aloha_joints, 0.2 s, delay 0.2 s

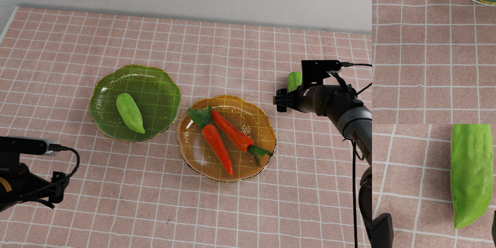R joints 6 116 -80 1 24 -2, 509 -243 76, 54 6 -84, 13 -99 1, 73. L joints 2 48 -36 -4 50 5, 213 292 170, 52 -1 -85, -3 -100 0, 99. Camera 14 -14 780, 49 5 -87, 10 -100 0
[0.039, 0.842, -0.635, -0.075, 0.871, 0.087, 0.99, 0.113, 2.020, -1.404, 0.012, 0.423, -0.035, 0.73]

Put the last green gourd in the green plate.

[0.039, 0.842, -0.635, -0.075, 0.871, 0.087, 1.00, 0.061, 2.044, -1.417, -0.040, 0.332, 0.066, 0.74]
